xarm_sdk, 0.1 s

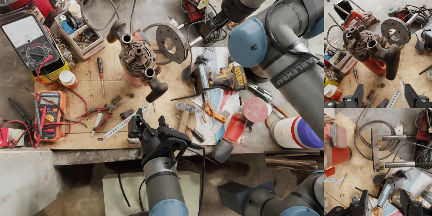R 637 -173 268, 4 14 -99, 33 -94 -12, 55. L 445 69 221, 76 -18 -62, -47 -81 -35, 69. Camera 375 158 865, 12 -19 -97, -28 -95 15
right.set_servo_cartesian([637.0, -173.1, 268.4, -173.2, -5.1, 18.9])
right.set_gripper_position(534)
left.set_servo_cartesian([444.6, 69.2, 221.2, -150.5, -44.4, -52.0])
left.set_gripper_position(668)

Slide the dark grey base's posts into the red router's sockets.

right.set_servo_cartesian([646.6, -164.4, 259.2, -172.8, -4.8, 19.2])
right.set_gripper_position(536)
left.set_servo_cartesian([447.4, 63.6, 211.2, -149.1, -44.5, -54.4])
